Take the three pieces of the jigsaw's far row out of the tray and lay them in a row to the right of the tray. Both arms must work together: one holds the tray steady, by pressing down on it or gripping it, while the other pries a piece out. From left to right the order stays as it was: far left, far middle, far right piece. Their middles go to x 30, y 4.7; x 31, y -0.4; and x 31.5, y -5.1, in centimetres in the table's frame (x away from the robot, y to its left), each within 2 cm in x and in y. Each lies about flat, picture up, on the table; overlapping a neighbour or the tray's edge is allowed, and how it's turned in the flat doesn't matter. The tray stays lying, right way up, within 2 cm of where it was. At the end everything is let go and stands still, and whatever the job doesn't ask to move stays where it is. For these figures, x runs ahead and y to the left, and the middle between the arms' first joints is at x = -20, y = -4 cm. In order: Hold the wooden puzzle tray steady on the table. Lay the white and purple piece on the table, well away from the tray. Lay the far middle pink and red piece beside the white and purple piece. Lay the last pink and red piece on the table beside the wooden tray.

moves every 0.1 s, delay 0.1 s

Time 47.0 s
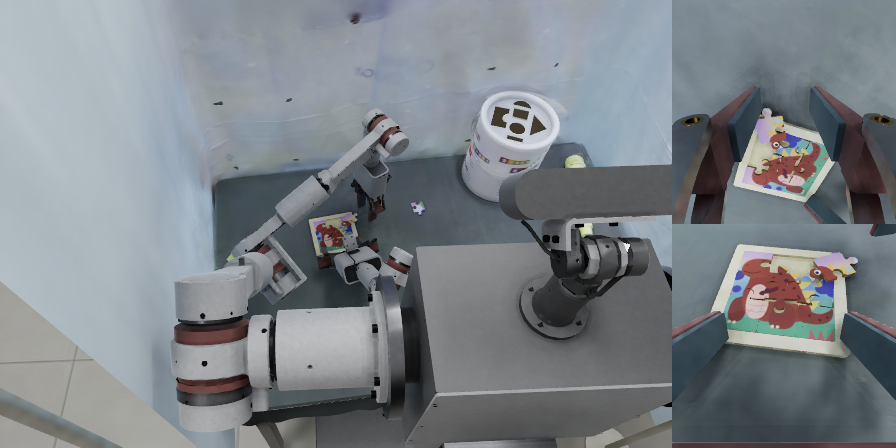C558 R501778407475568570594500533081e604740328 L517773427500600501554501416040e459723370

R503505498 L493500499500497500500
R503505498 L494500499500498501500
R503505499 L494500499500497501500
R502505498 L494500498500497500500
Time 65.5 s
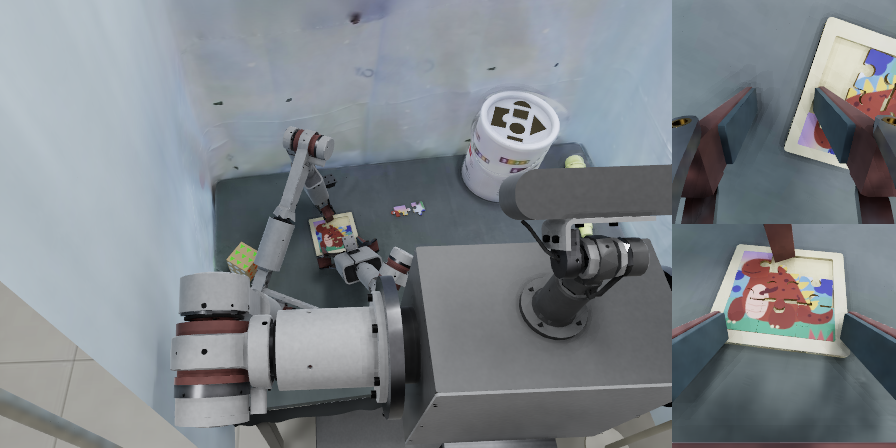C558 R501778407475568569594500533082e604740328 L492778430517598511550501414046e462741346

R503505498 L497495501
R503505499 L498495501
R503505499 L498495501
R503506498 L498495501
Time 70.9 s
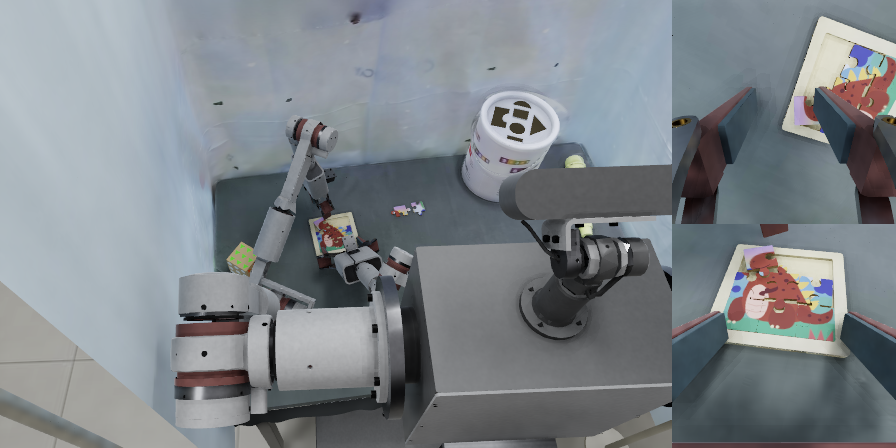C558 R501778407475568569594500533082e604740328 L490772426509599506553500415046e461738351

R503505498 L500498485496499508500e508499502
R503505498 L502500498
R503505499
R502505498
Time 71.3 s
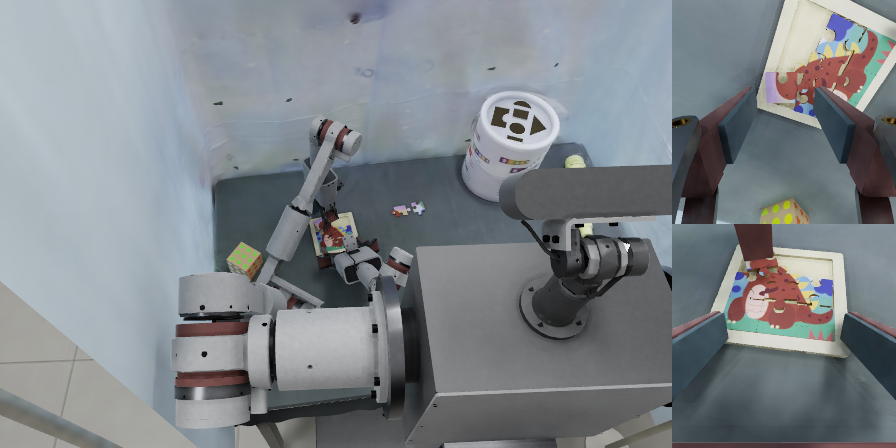C558 R501778407475568569594500533082e604740328 L490772420498600500555501416046e465737352

R503505498
R503506499
R503505499
R503505498
R502505498
R503505499
R503505499
R503506498
R503506498
R503505498
R503505499 L500502500
R503505499 L501505499
R503505498 L501506499
R503505498 L500504499
R502505499 L500503499
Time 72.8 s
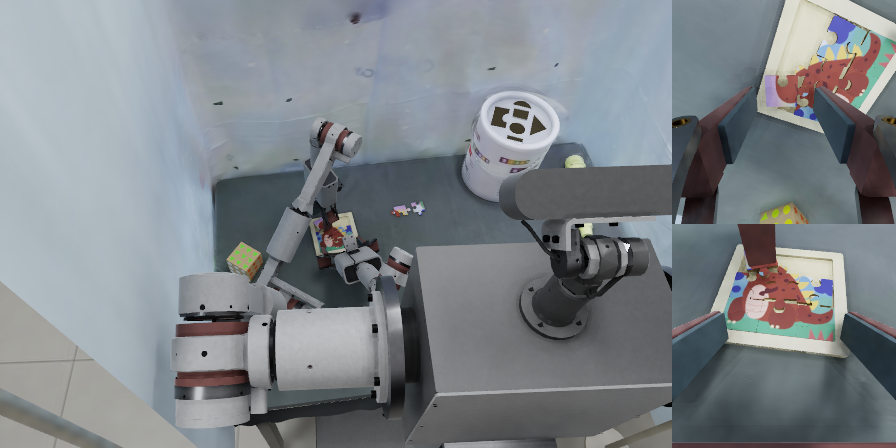C558 R501778407475568569594500533082e604740328 L490773420498600500555501416046e464738351

R503505499 L501504499e492500501
R503505498 L501504499499500499500e491499501
R503506498 L499504500
R503505498 L500503500
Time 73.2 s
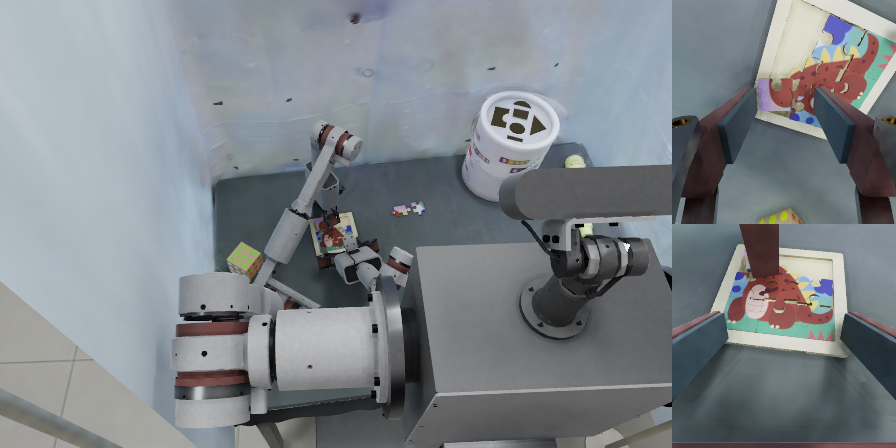C558 R501778407475568569594500533082e604740328 L491775420499600499554500416046e463738351

R502505499 L500502499
R502505499 L500502500
R503505498 L500503500
R503505498 L500503500
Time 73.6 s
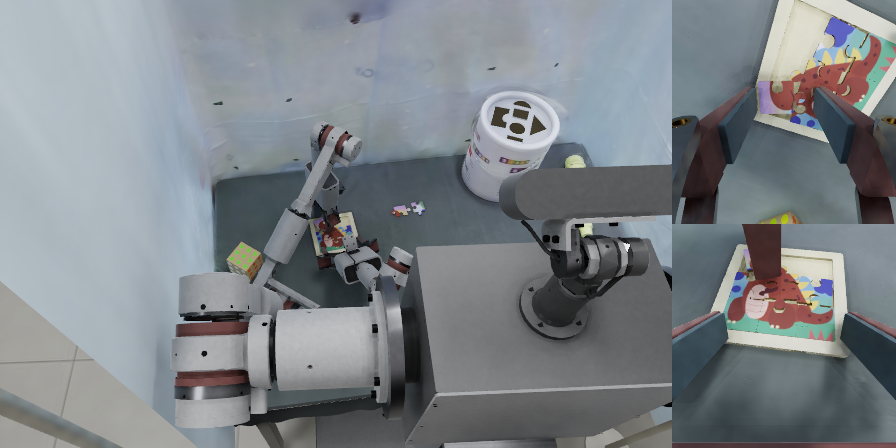C558 R501778407475568569594500533082e604740328 L491776420499600499554500416046e463738351

R503505499 L500502500
R503505498 L499502500
R503505498 L499502500e494499501
R503505499 L500502500e494499501
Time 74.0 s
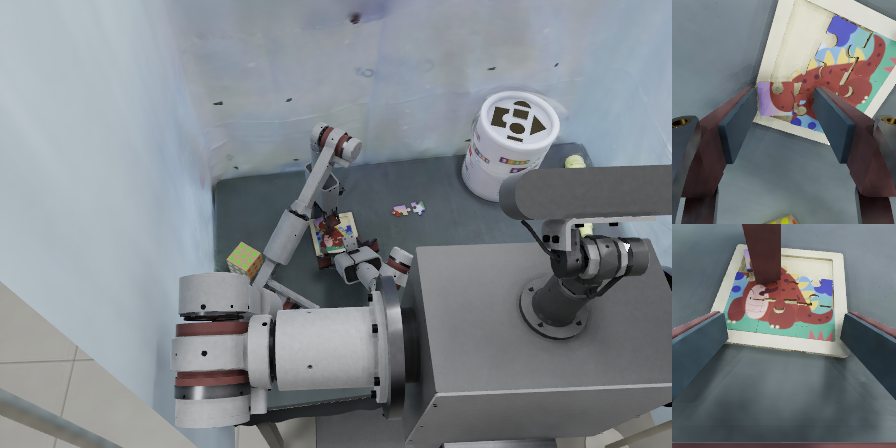C558 R501778407475568569594500533082e604740328 L491777420499600499554500416046e462738351

R503505499 L499502500
R503506498 L500503500
R502505498 L500502500
R503505499 L500502500
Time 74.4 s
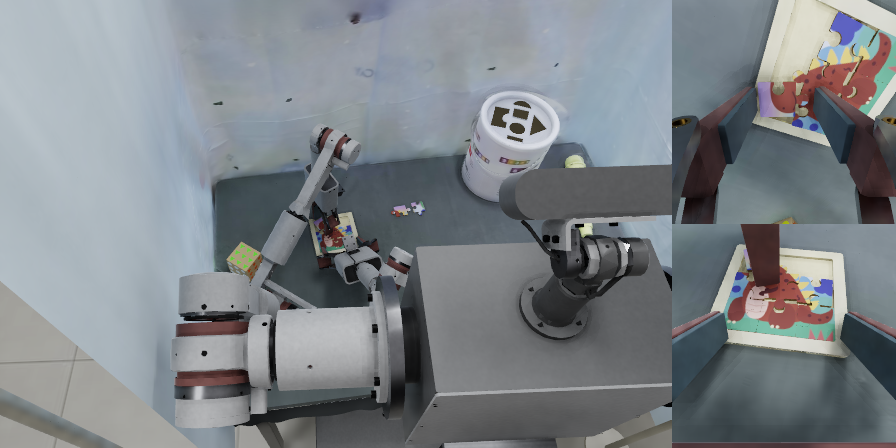C558 R501778407475568569594500533082e604740328 L491778420499600499554500416046e461738351

R503505499 L500502500
R503505498 L500502499
R503505498 L500501500500500500483
R503505499 L500500500500500500483
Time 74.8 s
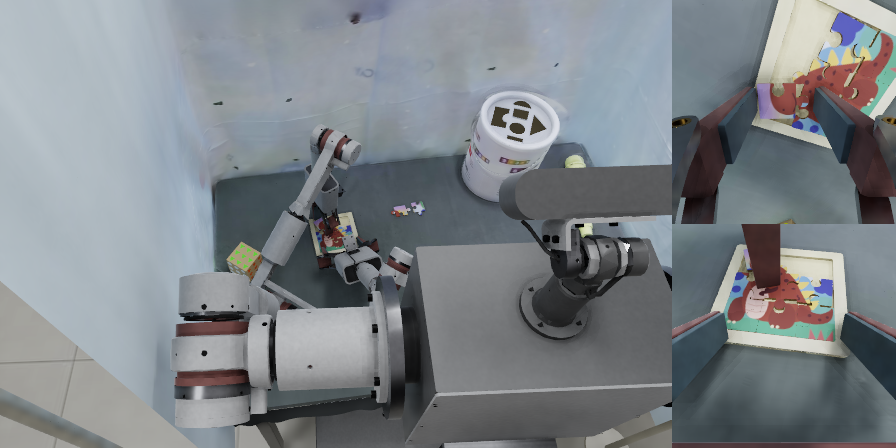C558 R501778407475568569594500533082e604740328 L491778420499600500554500416044e461738350

R503505499 L500500500500500500488
R503505498 L500501499500500500494
R503506498 L500501499500500500494
R502506499 L500501499500500500494
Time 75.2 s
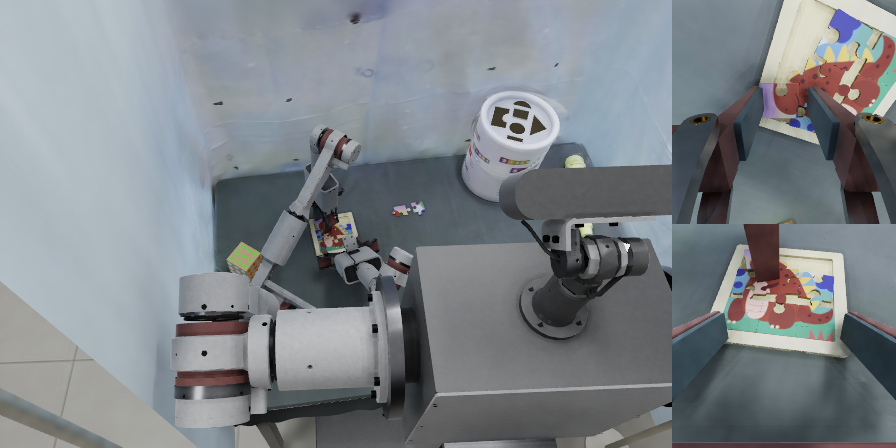C558 R501778407475568569594500533082e604740328 L491778421499600501555501416036e461739350

R502505499 L500501499500500500504
R503505498
R503505498
R503505499
R503505499
R503505498
R503505498
R502505498
R503505499
R503505499
R503506498
R503505498
R503505499
R503505498
R503505498 L501501498
R503506499 L501501497
R503506498 L501501497
R502505498 L501501497
R503505499 L501501497
R503505499 L501501497
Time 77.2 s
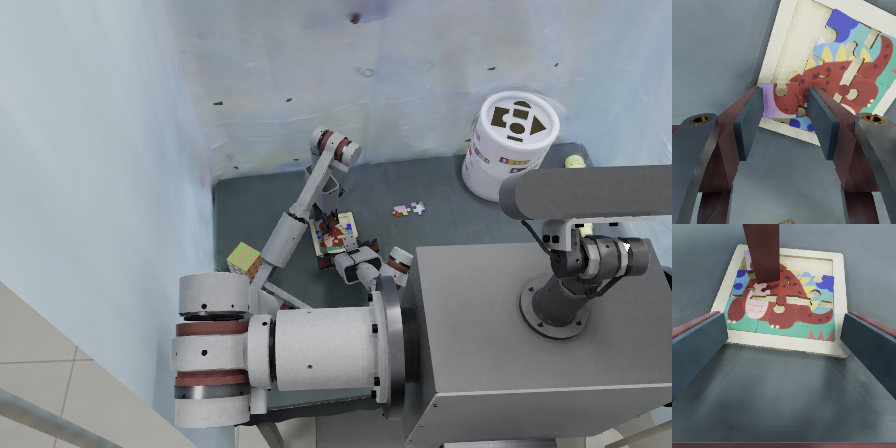C558 R501778407475568569594500533082e604740328 L491778420499600501555502416036e461739350

R502505498 L501501497
R503506498 L501501496
R503505498 L501501497
R503505499 L500501498
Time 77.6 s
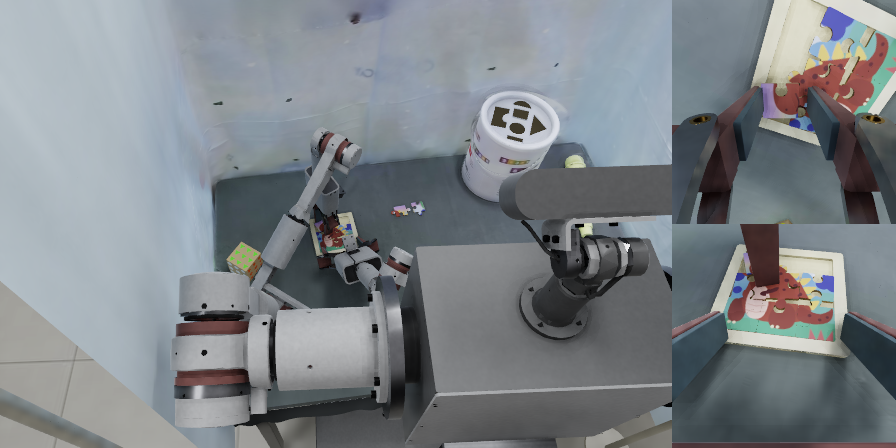C558 R501778407475568569594500533082e604740328 L491778419499600501555502416036e461739349

R503505499
R503505498
R503505498
R502505499
R503506499
R503505498
R502505498
R503506499
R503505499
R503505498
R503505498
R503505499
R503505499 L501496500499500500507
R503505498 L503492500
R503505498499501500507 L502489501
R503505499 L501487501
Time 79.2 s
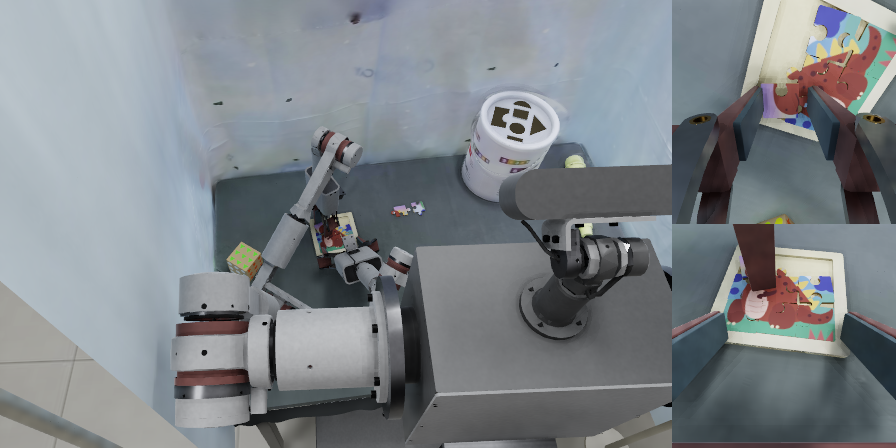C558 R501778407475568569594500533082e604740328 L491776418498600499554500416036e461739350

R503506498 L501489501
R503506498 L501494500
R502505499
R502505499
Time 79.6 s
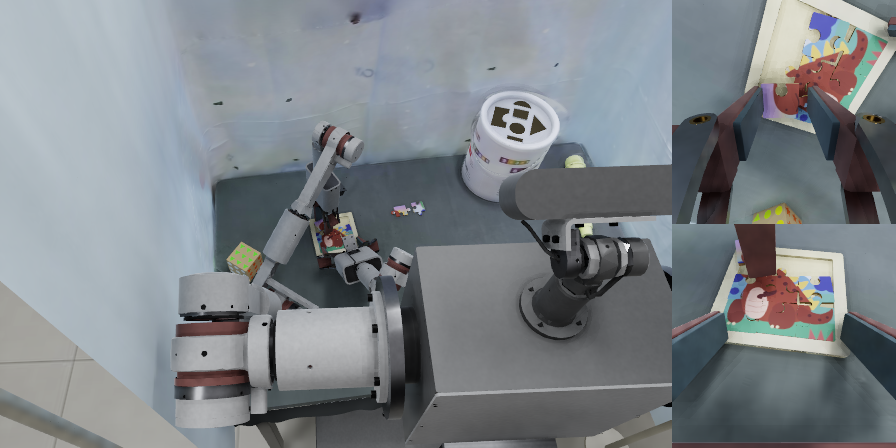C558 R501778407475567570594500533082e604740328 L491774418498600499554500416036e462738351

R503505498
R503505498
R503505498
R503505499
R503505499
R503506498
R502506498
R503505499
R503505499
R503505498
R503505498 L505500502500501500500
R503505499 L511499504500502500500
R503505499 L513498504500503500500
R503505498 L512499504500503500500
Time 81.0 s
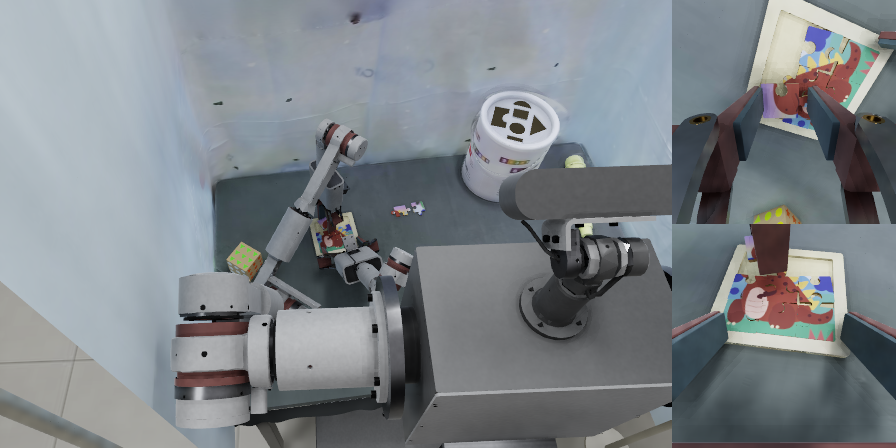C558 R501778407475567570594500533082e604740328 L495773419499600499553500415036e464737353

R503506498 L512499504501503500500
R503505499 L513499504501503500500
R503505499 L514499503500503500500e499495508
R503505498 L512499503500503500500e497494509
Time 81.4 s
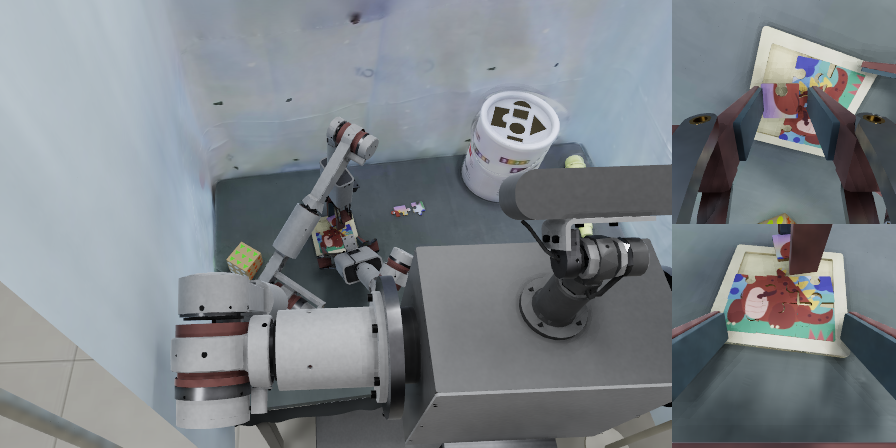C558 R501778407475567570594500533082e604740328 L502772420499600500549500413036e466736355

R503505498 L512499504500503500500
R502505498 L512500504500503500500
R502505498 L513499504500503500500
R503505499 L512499503
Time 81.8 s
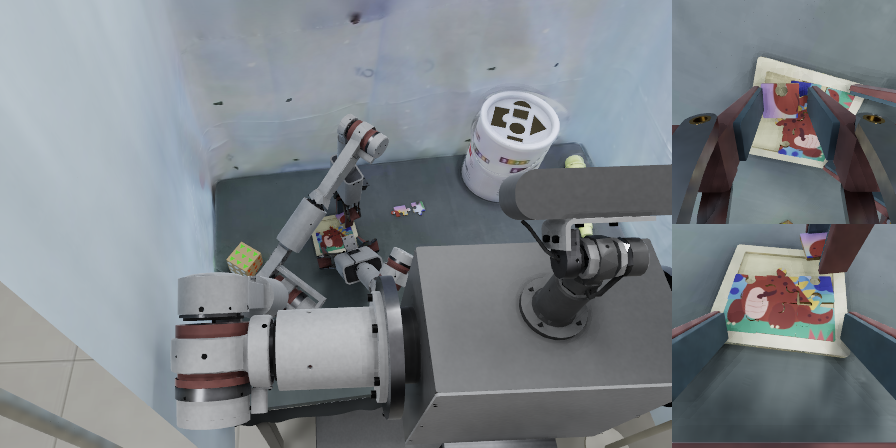C558 R501778407475567570594500533082e604740328 L506772422499600500546500411036e466734358

R503506499 L512500503500503500500e498494508
R503506498 L513500504500504500500e496493509
R503505498 L511499505501503500500
R503505499 L511499503500502500500
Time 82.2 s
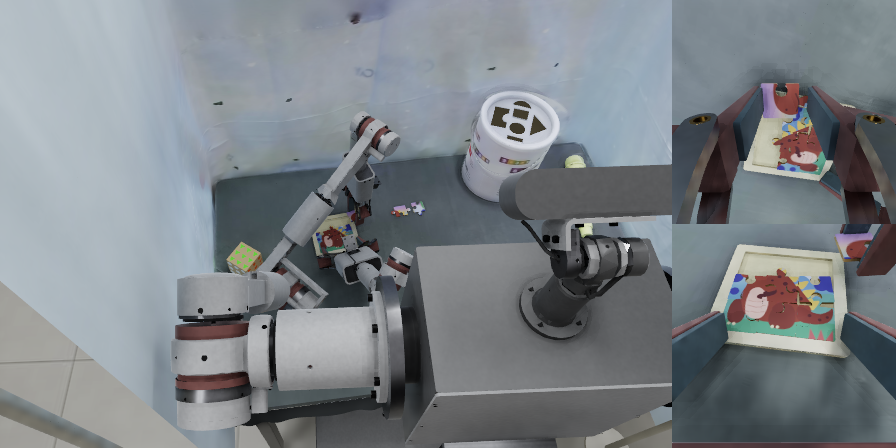C558 R501778407475567570594500533082e604740328 L511772424499600500541501409036e468731361

R503505498 L512500503500503500500
R503505498 L513500504500503500500
R503505499 L513501503500503500500e498493509
R503506499 L512501504500503500500e496492510
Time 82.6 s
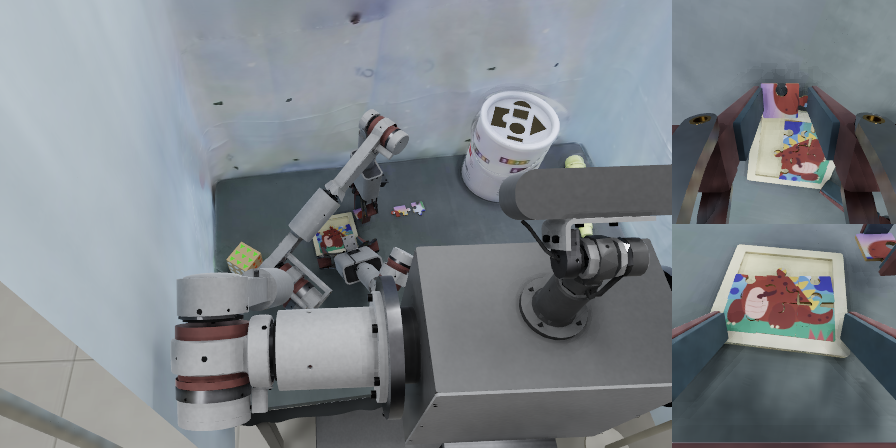C558 R501778407475567570594500533082e604740328 L518772425500600500537500407036e470729363

R503506498 L509501504500503500500
R503505498 L510502504
R503505499 L511502503500502500500
R503505499 L510502502501503500500
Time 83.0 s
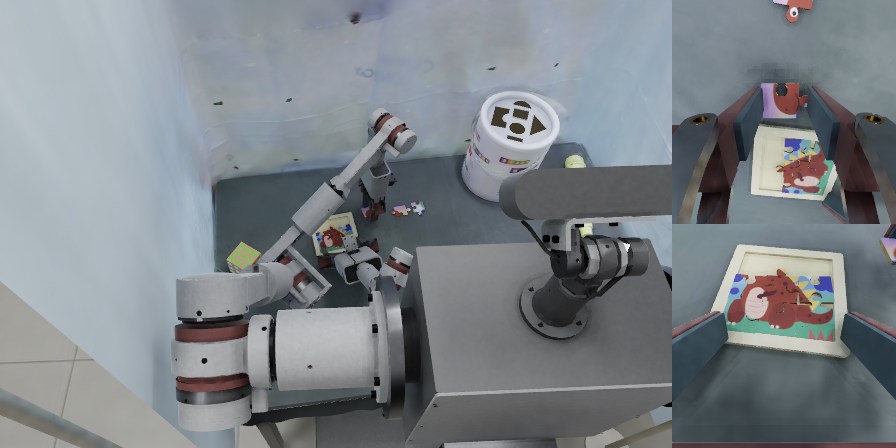C558 R501778407475567570594500533082e604740328 L521773427500600500535500406036e470727366

R503505498 L508502502e495494508
R502505498 L504501501e492493509
R502505498 L500502502500501501500
R503505499 L503504502500502500500
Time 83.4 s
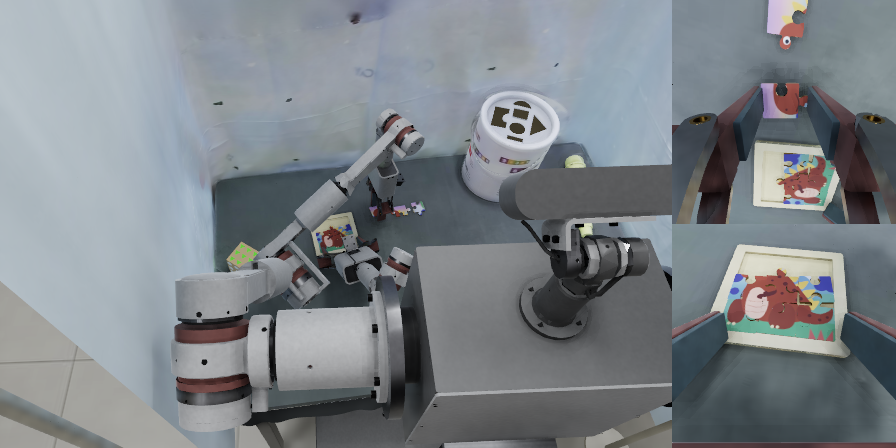C558 R501778407475567570594500533082e604740328 L525773427500600501532501405036e469725368

R503505499 L504504501
R503506498 L504504501
R503505498 L504504501500502500500e495495506
R503505499 L503504501e493494507
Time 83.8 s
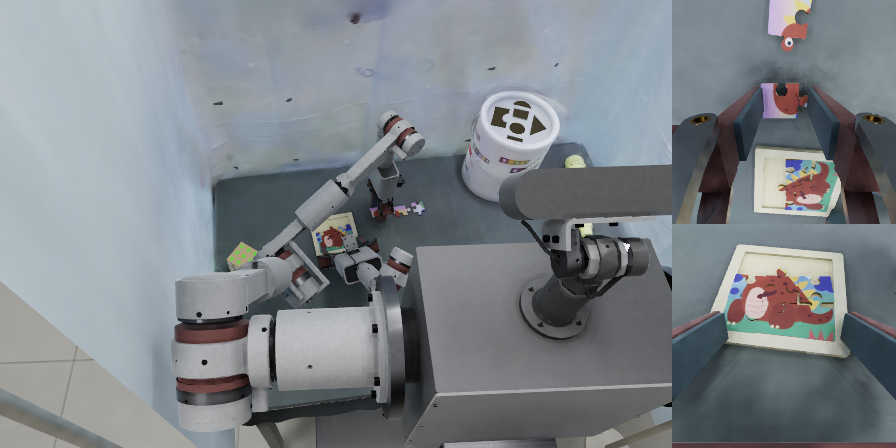C558 R501778407475567570594500533082e604740328 L528775428501600501530500404036e469725368

R503505499 L501503501
R503505498 L501503501
R503505498 L502503501500501501500
R503505499 L502502500
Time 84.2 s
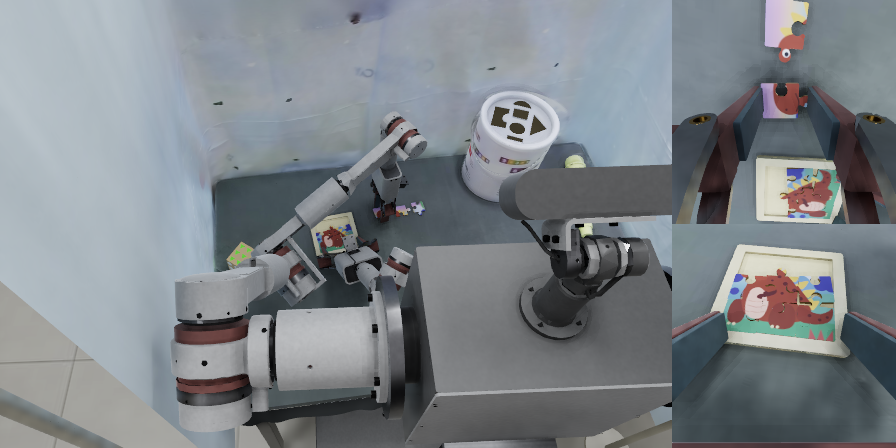C558 R501778407475567570594500533082e604740328 L527777428500600501529501404036e468723370

R502505499 L502501500
R502505498 L501502500e495497503
R503505498 L500503500e494497504
R503505499 L499502501
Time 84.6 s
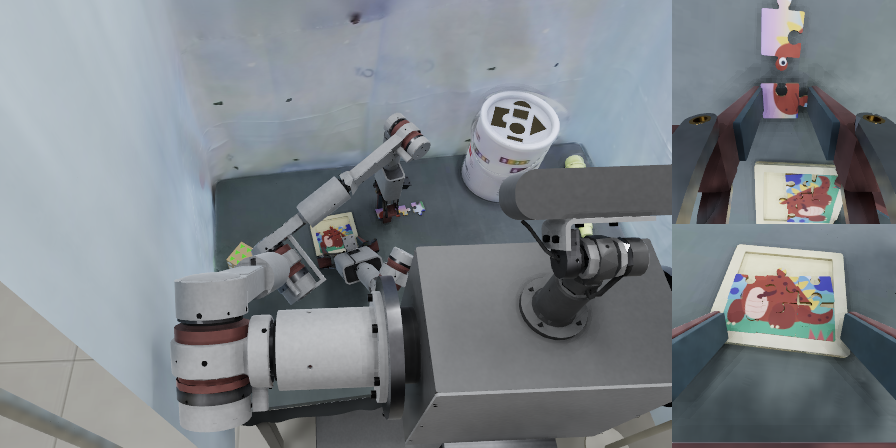C558 R501778407475567570594500533082e604740328 L529777428500600501528501404036e468723370

R503505499 L500502501
R503506498 L500502500
R503506498 L500503500
R503505499 L500503500
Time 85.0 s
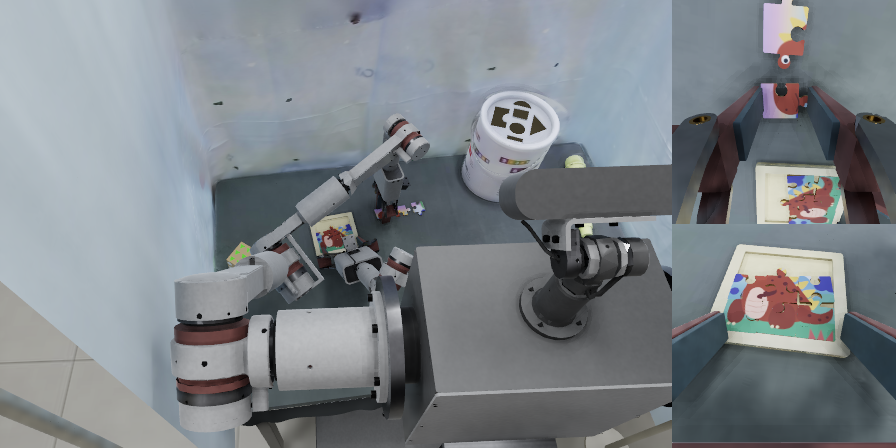C558 R501778407475567570594500533082e604740328 L528778428500600501528501404036e468723371

R502505498 L500502500
R502505498 L500502500
R503505499 L500503500
R503505498 L500502500
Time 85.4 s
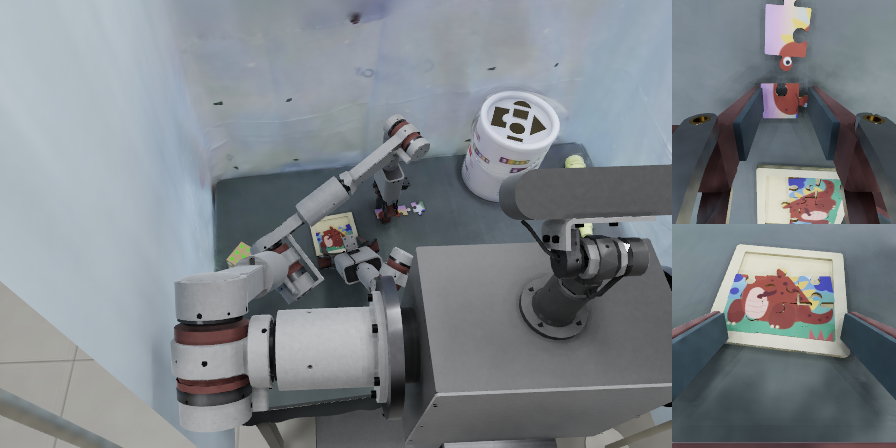C558 R501778407475567570594500533082e604740328 L529778429500600501529501404036e468723371

R503505498
R503505499
R503505499
R503505498
R503505498
R503506499
R502506498
R502505498
R503505499
R503505499
R503505498
R503505498
R503505499
R501500500 L500500500500500499514
R500494502 L500500500500500500511
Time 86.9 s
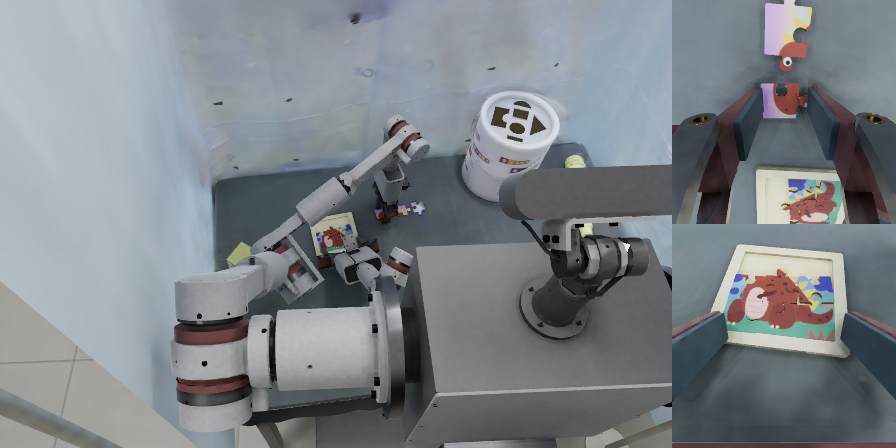C558 R502778407476568569594500533082e604740329 L529779429500600501529501404039e468723371

R499492502 L499500500500500500507
R499495501
R500493500
R500489500
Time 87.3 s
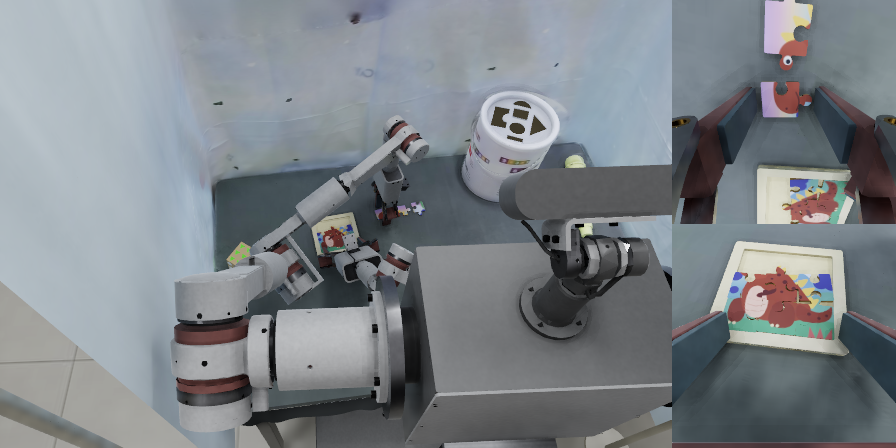C558 R503778407478570568595500532080e603739329 L528779429500600501529501404046e467723370

R500487500
R502489496 L500497500
R504490493 L500493500
R505491492 L500491500
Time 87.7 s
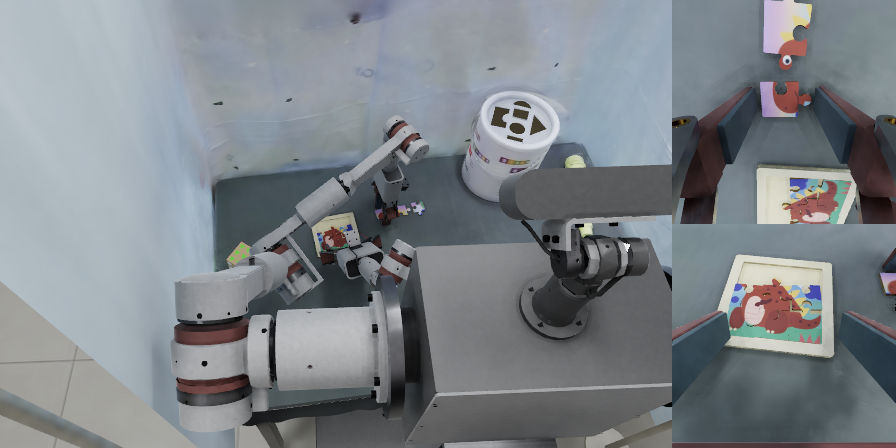C558 R504773406478570568595500531079e603739329 L528779428500600501529501404046e467723371

R504494493e505502502 L501494500
R504495493e505502502 L501492501
R505495492 L500489500
R505495491 L500489501
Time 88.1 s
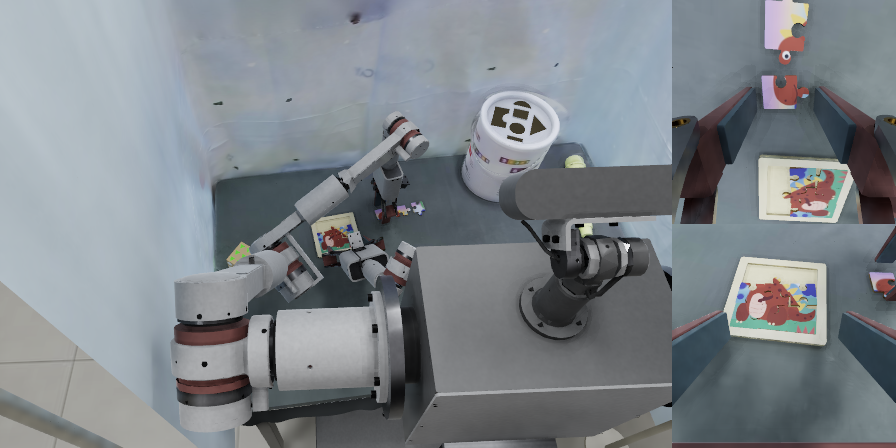C558 R505770403477570568595500531079e604740329 L528776428499600501528501404046e467722371

R505496491 L500490501
R502497494 L500493500
R502499495 L500493500500500500515
R502499495 L501492500500500500514e497494505
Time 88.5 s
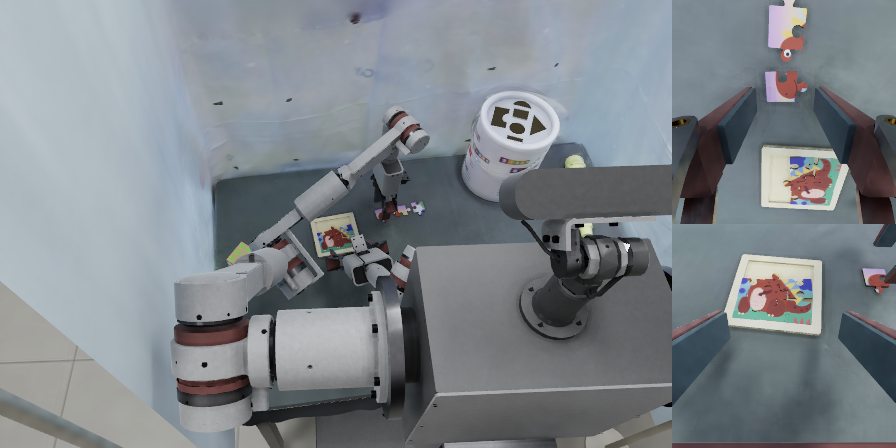C558 R507768400477570567595501531079e605741328 L527772428499600501528501404049e467721372

R502499496 L501492501500500500510e497494506
R502499496 L500493501
R502499496 L500494500
R501499497 L500495500
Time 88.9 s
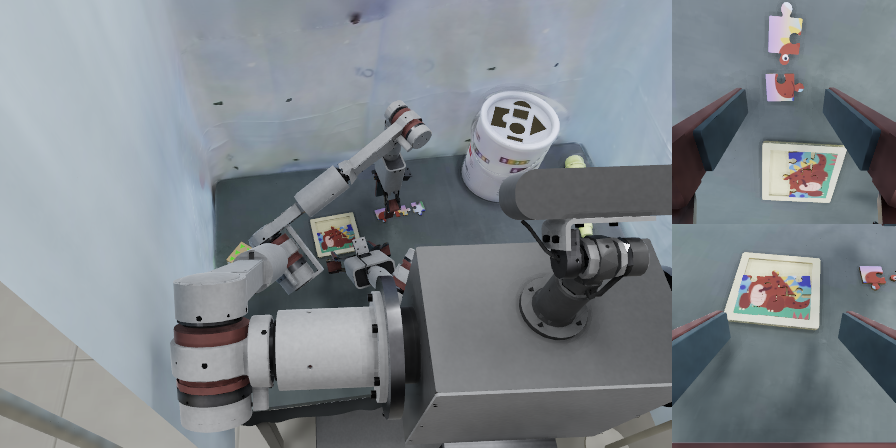C558 R507768398477570567595501531079e606741327 L528769428500600501528501404060e467719374

R501499497 L500495500
R501500497 L500495500
R501500498 L500496501
R501500498 L500496500
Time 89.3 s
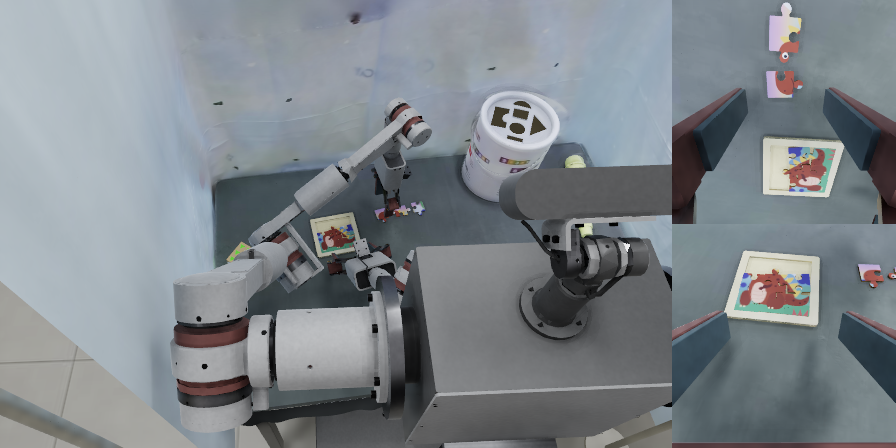C558 R508767397477570567595501531079e606742326 L528767428499600501528501404060e467718375

R501500498 L500496500
R501500498 L500497500
R501499498 L500497500
L500498500
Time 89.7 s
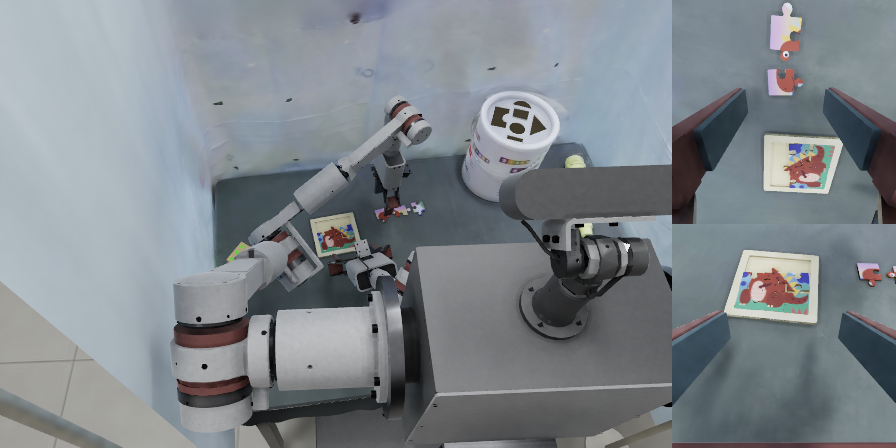C558 R508767396477570567595501531079e606742326 L528766428499600501528501404060e467718375

R500500499 L501498500
R501500498 L501497500e496496504
R501500498 L500497501e495496504
L499497501
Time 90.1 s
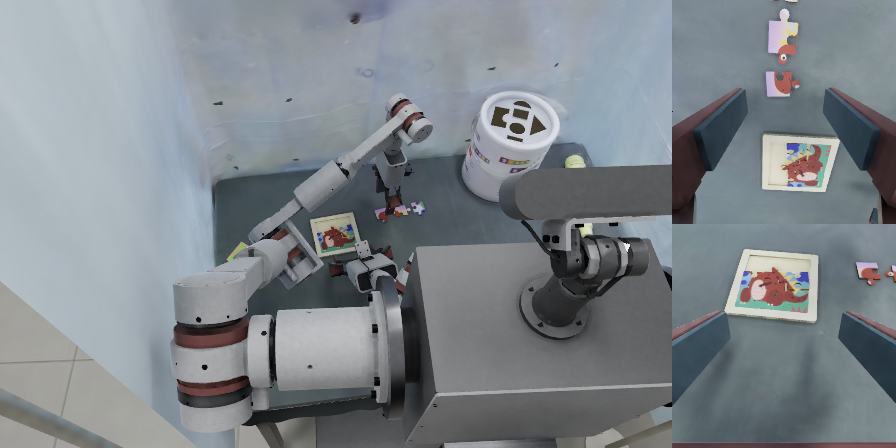C558 R508767396477570567595501531079e606742325 L529764428500600500528500404060e467717376

R501500499e500501493 L500498500
R501500498e500501493 L500497500
R500500498 L500497500
R500499499 L500498500
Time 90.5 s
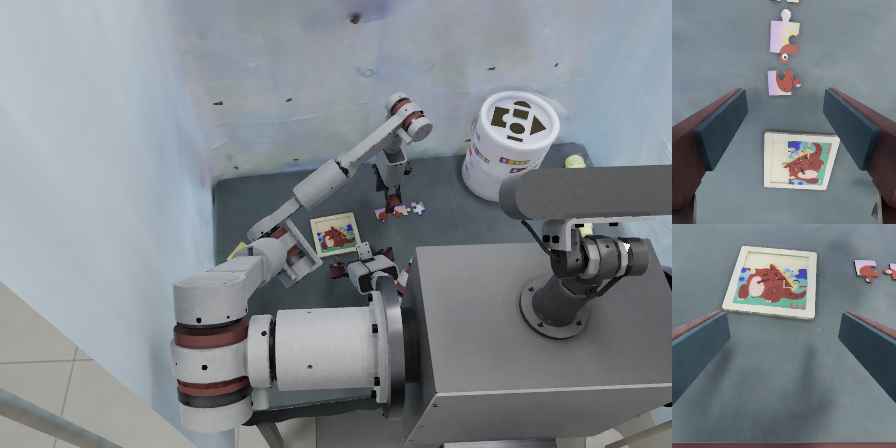C558 R509767395478570568595500531079e606742324 L528763428500600501528501404060e467716376

L500498500
L500499500
hold
hold
